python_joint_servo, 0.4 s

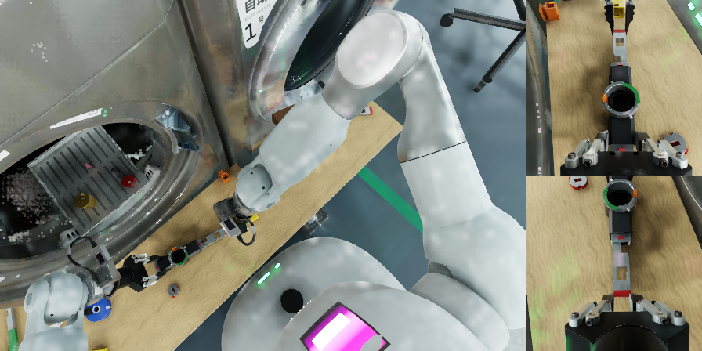R joints 42 69 -112 109 94 -21 3, 370 7 262, 7 33 -94, 98 -20 1, 24. L joints 20 -33 29 -88 -8 6 71, 412 206 261, -10 -49 -87, -98 20 0, 36. Camera 203 13 1180, 23 -20 -95, -66 -75 0
right.servo_j([0.741, 1.206, -1.949, 1.903, 1.635, -0.363, 0.061])
right.gripper.move(0.024)
left.servo_j([0.345, -0.569, 0.509, -1.533, -0.134, 0.105, 1.246])
left.gripper.move(0.036)

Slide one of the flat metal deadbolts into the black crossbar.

right.servo_j([0.712, 1.289, -1.889, 1.843, 1.698, -0.396, 0.081])
right.gripper.move(0.007)
left.gripper.move(0.020)
